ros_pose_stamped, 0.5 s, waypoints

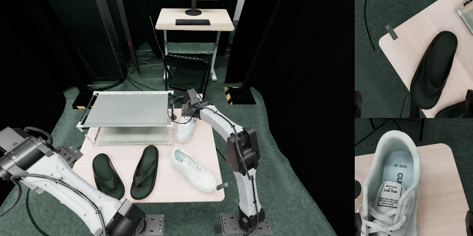R 532 -46 144, 63 -11 -77, -16 -99 2, 98. L 146 461 306, 24 37 -90, 84 -54 0, 98. Camera -52 65 816, 63 -1 -78, -2 -100 0
right_pose: {position: {x: 0.5320, y: -0.0461, z: 0.1445}, orientation: {x: 0.937, y: -0.072, z: 0.340, w: 0.034}}
right_gripper: {position: 0.0982}
left_pose: {position: {x: 0.1462, y: 0.4607, z: 0.3056}, orientation: {x: -0.855, y: -0.465, z: -0.201, w: 0.109}}
left_gripper: {position: 0.0982}

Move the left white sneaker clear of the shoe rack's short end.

right_pose: {position: {x: 0.5424, y: -0.0394, z: 0.1402}, orientation: {x: 0.932, y: -0.081, z: 0.352, w: 0.037}}
left_pose: {position: {x: 0.1415, y: 0.4677, z: 0.3110}, orientation: {x: -0.844, y: -0.481, z: -0.205, w: 0.119}}
